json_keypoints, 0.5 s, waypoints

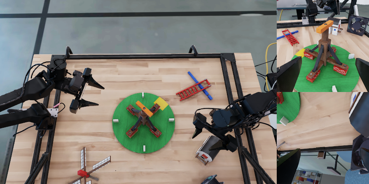R -127 -224 161, -38 50 -78, -53 -81 -26, 78. L 55 189 214, -23 -93 -29, -97 24 1, 70. Camera -297 26 1022, 41 0 -91, -1 -100 -1
{"right": {"points": [-81.7, -284.3, 254.3, -101.2, -184.7, 173.6, -153.4, -263.9, 148.2]}, "left": {"points": [83.1, 300.2, 247.9, 11.6, 199.3, 214.3, 99.0, 177.9, 213.0]}}

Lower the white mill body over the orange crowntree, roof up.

{"right": {"points": [-101.3, -315.7, 225.2, -91.5, -257.8, 109.4, -157.1, -332.4, 109.1]}, "left": {"points": [83.1, 300.2, 247.9, 11.5, 199.3, 214.2, 99.2, 177.9, 213.0]}}
